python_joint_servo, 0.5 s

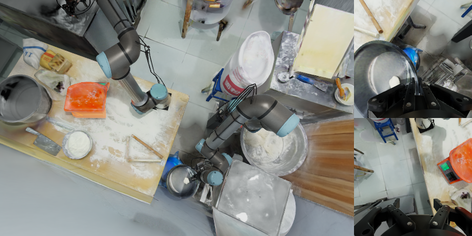R joints -44 -71 52 -70 -90 -21, -326 -801 439, 0 0 -100, 92 -39 0, 88. L joints 61 -80 121 -144 -97 -62, 506 98 101, 13 -21 -97, -51 82 -25, 11. Camera 350 -71 1379, -16 -3 -99, -20 98 0
right.servo_j([-0.763, -1.237, 0.900, -1.230, -1.575, -0.358])
right.gripper.move(0.088)
left.servo_j([1.061, -1.393, 2.120, -2.521, -1.694, -1.087])
left.gripper.move(0.011)

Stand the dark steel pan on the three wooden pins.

left.servo_j([0.818, -1.187, 1.812, -2.386, -1.741, -0.857])
left.gripper.move(0.000)
